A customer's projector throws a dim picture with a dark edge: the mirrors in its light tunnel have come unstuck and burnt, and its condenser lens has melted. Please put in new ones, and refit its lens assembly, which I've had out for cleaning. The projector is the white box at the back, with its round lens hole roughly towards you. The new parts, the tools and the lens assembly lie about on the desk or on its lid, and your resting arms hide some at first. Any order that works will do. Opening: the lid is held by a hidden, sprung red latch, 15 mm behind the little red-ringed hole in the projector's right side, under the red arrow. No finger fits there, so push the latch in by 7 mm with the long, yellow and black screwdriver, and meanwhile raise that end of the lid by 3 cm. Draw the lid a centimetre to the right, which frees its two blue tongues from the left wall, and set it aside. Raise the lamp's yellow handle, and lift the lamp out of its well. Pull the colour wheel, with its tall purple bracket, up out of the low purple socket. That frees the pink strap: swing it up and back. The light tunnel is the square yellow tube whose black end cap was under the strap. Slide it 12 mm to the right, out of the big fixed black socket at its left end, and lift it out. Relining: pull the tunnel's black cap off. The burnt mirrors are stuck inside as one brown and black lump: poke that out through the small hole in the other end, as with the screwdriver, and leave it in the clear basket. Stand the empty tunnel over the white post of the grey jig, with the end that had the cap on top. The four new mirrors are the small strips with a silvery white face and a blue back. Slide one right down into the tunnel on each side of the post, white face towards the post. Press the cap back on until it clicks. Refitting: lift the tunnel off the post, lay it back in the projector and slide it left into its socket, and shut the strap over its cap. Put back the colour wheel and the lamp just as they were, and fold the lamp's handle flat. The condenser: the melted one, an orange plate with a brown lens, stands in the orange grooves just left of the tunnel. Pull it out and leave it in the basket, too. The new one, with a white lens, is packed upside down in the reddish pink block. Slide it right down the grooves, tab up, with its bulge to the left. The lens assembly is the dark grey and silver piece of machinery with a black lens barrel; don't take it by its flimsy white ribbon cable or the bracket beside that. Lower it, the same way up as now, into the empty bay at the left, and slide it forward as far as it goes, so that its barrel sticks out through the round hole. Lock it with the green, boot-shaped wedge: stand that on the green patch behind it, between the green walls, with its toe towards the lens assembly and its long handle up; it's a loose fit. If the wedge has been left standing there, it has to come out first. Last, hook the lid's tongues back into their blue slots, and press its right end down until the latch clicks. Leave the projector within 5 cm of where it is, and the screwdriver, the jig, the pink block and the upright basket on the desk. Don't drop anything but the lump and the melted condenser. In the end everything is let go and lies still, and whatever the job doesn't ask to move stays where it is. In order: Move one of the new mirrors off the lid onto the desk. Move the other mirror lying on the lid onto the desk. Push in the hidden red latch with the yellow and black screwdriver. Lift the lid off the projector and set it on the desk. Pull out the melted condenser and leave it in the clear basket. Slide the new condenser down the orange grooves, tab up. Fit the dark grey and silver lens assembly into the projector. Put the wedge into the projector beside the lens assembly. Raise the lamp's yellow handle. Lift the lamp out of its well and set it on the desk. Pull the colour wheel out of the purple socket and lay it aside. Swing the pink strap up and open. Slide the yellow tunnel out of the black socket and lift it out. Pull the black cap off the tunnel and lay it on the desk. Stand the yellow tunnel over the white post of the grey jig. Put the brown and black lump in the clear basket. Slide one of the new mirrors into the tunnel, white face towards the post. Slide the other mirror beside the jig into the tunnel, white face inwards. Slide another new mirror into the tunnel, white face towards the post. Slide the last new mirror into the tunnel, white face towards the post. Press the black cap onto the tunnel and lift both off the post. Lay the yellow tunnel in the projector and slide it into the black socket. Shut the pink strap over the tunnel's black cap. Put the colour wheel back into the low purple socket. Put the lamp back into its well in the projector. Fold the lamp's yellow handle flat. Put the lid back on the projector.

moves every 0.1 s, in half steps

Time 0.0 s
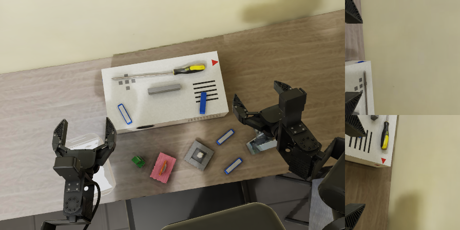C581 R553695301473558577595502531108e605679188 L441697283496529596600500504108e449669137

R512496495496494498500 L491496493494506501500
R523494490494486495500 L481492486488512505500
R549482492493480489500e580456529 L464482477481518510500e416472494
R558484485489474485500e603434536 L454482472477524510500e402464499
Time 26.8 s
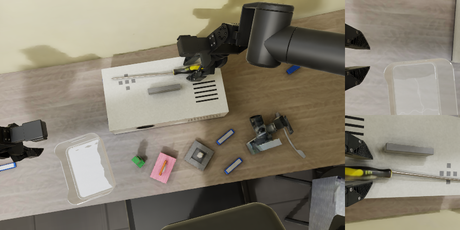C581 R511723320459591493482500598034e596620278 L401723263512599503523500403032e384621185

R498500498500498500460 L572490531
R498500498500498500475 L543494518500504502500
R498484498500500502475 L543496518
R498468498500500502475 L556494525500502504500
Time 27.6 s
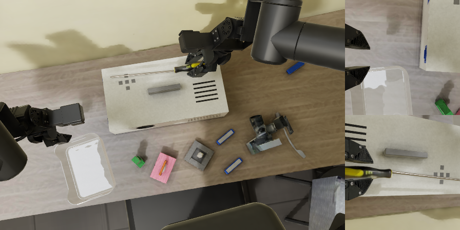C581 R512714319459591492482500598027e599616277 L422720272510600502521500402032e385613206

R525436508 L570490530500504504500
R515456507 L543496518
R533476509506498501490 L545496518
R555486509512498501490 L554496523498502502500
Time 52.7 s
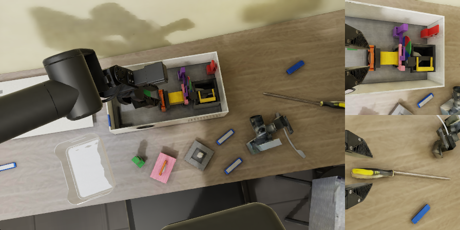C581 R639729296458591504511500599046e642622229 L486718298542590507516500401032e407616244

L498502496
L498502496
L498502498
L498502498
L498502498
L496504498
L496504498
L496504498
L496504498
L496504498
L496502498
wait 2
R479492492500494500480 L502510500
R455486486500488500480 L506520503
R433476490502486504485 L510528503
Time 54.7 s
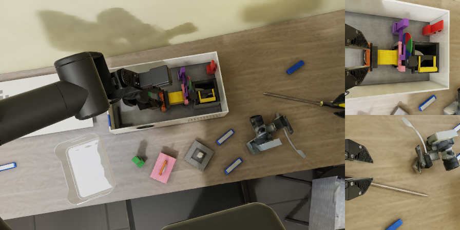C581 R622724290458590497496502600027e644622218 L489725298542591506516499401032e410620247

R443484485502486502500 L508518503
R428480479502482504500 L512524501
R457488488500490502500 L508516503
R455490488500490500500 L504510500
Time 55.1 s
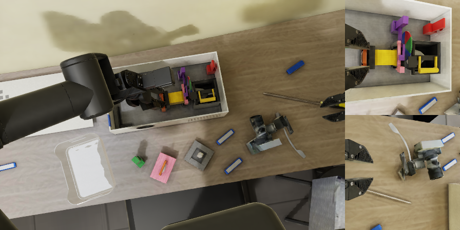C581 R612721287457590493487501599027e645622216 L490728298542591506516499401032e412623248

R443488483500486500500 L504508502
R426484479500482502500 L506510501
R457492486500490502500 L504508500
R457492484500488502500 L502504500500500502468
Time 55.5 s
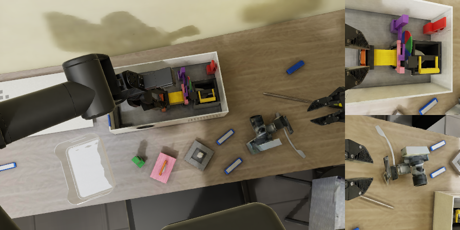C581 R601719284457590489478501597027e645622215 L491730298542591506516499401027e412623248

R444492481498486502500 L502500502500500502468
R428488477498482502500 L502500500500500500478
R455494486500488500500 L500500500500500500480
R455496484500488500500 L500494500500500500480
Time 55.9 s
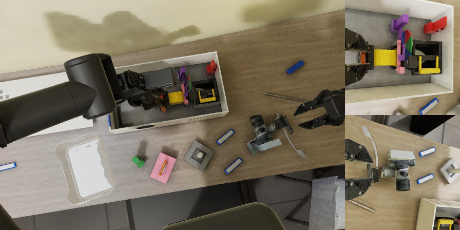C581 R590717281458589485468502595027e644621217 L491730298541591506516499401021e413623249

R444496481500486502500 L500488502500500500480
R428492477500482502500 L500484502
R457496484498488500500 L500488500
R453496484498488502500 L500482500
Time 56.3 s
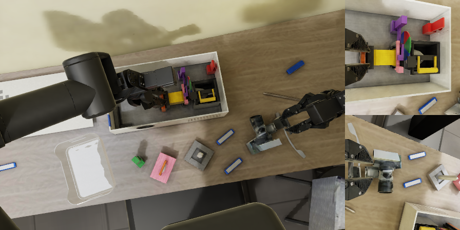C581 R580716277459589480460502591027e644621221 L491728298541591506516499401021e412622248

R442496481500486502500 L500472500
R426496475500482502500 L502464502
R455500482498488500500 L502478502
R455500482498488500500 L502470502
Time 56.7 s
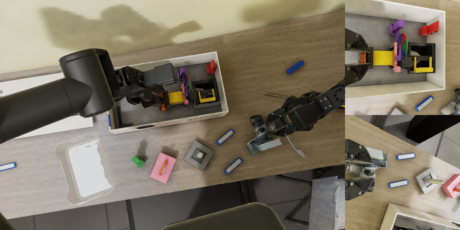C581 R569715274460589477452501588027e643620226 L491723298541591506516499401021e412620248

R444500479498486500500 L500456500
R426498471498482502500 L502444502
R456500480498488502500 L502466502
R458502480498488502500 L500466502
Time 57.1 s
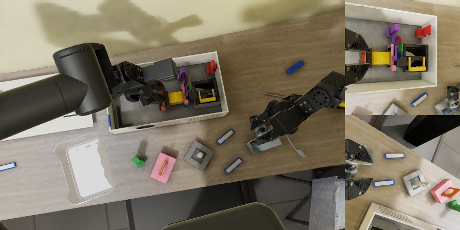C581 R558715271462589473443501582027e640618235 L491715298541591506516499401021e410615247

R444502479498486502500 L498458498
R428500473498480502500 L500446504
R455500482500488500500e476482548 L500466504
R455502484500488500500e471480550 L479482486502494500490
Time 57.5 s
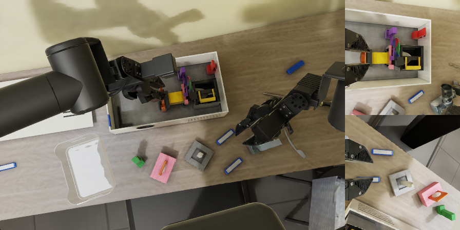C581 R547715267464588469436501577027e634616246 L490708298541591506517500401022e408611245

R446504481500486500500 L457490466500488500490
R430502476500482502500 L445488461500486500490
R457502482498488500500 L466492477500492500490
R457504484498488500500 L464496475500492500490
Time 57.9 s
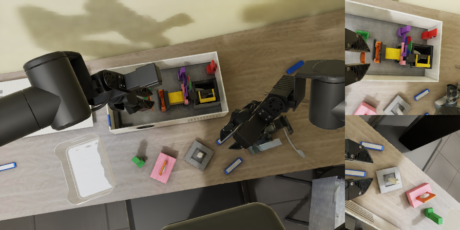C581 R536715264467588465429501570027e627614256 L482706292541591509524499403022e401611237

R444506481498486500500 L453496464500488500490
R430504476500482502500 L440500454500486500490
R457504486500488500500 L464498473500492500490
R457506486498488500500 L462498472500490500490
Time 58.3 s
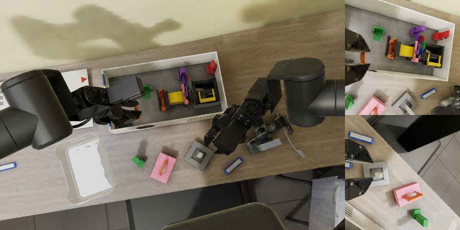C581 R525716260470588462422501563027e617614266 L473706285540591512531499405022e394611226

R443508483498486500500 L451496465502488500490
R430508478500482502500 L440500454500486500490
R455506486500490502500 L464500473500492500490
R455506486500490502500 L464500473500490500490
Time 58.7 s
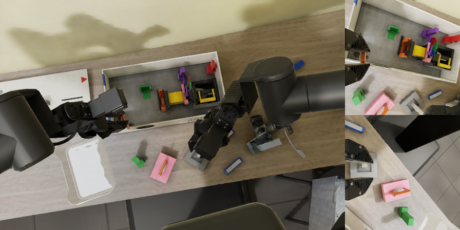C581 R515717257473587459417501555027e606615273 L463706278539591516539499408022e388613214

R443508483500486500500 L451498463502488500490
R430508476498482502500e416506537 L440498456500484500490
R455506486498490500500 L464498473500490498490
R457508488500490500500 L464498475500492500490
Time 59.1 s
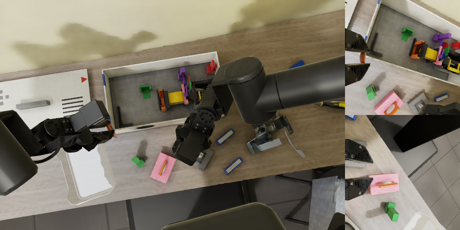C581 R504718253477587456412501547027e593616278 L454706271537591519546500411022e384615200

R443510485500486500500 L453498464500488500490
R428510475498482502500 L442498457500484500490
R453508484498490502500 L464498473500490498490
R483504492 L466498473500492498490
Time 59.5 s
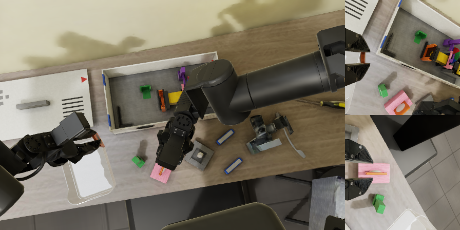C581 R494719251480587454408500539027e583619281 L445706264536591522553499415022e384619184

L453498464502488500490
L442500457500484500490
L466500473500490500490
L466512475500490500490e519522444
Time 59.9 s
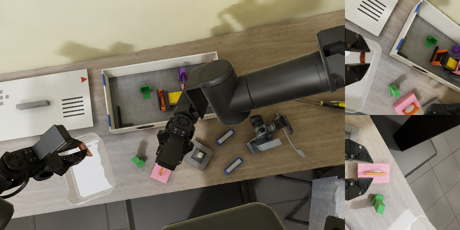C581 R494719250480586454408500539027e582619281 L435706258534591525559500419022e387624169

L457524466500490500490e526524430
L467520471500490498490
L487534487
L498546498
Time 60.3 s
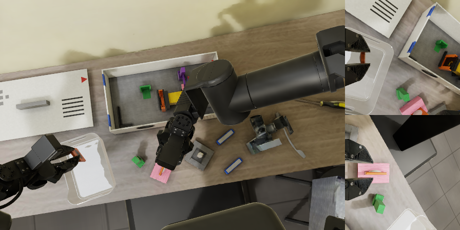C581 R494719250480586454408500540027e582619281 L430712254533590527563500422022e390627161

L500548496
L500528496
L500522498
L500524500
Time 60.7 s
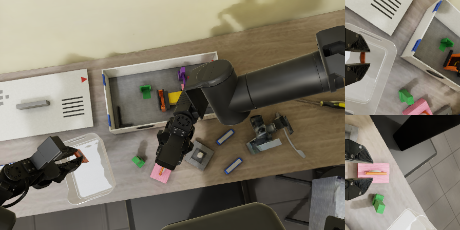C581 R494719250480586454408500540027e582619281 L430718254533591527563500422022e389627163

L500524498
L500520500
L500516500
L500516500
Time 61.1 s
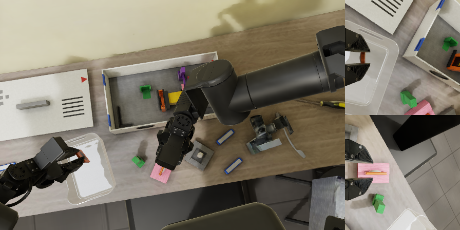C581 R494719250480586454408500540027e582619281 L430722254533591527563500422022e388626165

L500516500
L500516500
L502512498
L502506498
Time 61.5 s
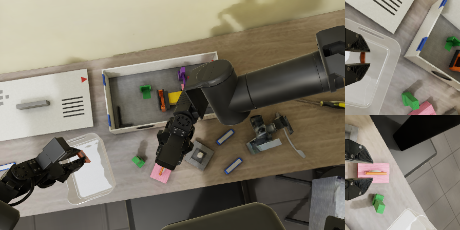C581 R494719250480586454408500540027e582619281 L430724253533591527563500422022e388626166

hold
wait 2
R499510494
R497518490
R496532480
